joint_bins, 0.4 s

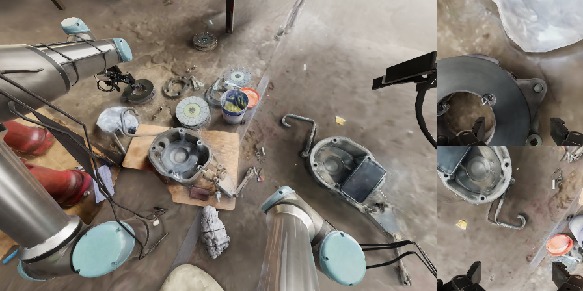R joints 44 -126 110 -94 -71 -41, 369 -373 409, 46 -1 -89, 3 100 1, 88. L joints 99 -48 75 -117 -90 4, 701 557 43, 0 0 -100, -11 99 0, 82. Camera 117 3 647, 38 3 -92, 3 -100 -2

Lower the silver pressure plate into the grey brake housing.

128 128 128 128 128 128 255 128 130 130 124 128 128 236
